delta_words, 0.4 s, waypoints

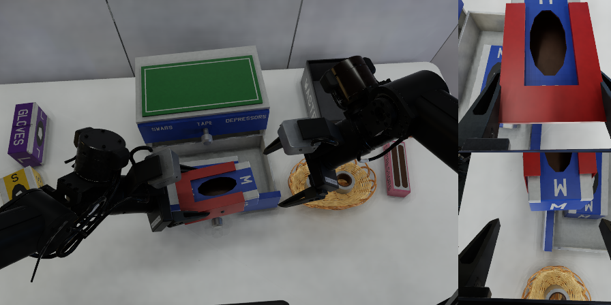R 80 503 228, -72 68 -13, -19 -2 98, 92. L -54 537 210, 84 50 22, 24 2 -97, 76. Camera 686, 0 88 47, 100 0 0

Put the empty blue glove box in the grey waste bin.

R left 5 down 2 away 12 ccw 3 open 2 L right 1 near 1 tipaway 0 close 11
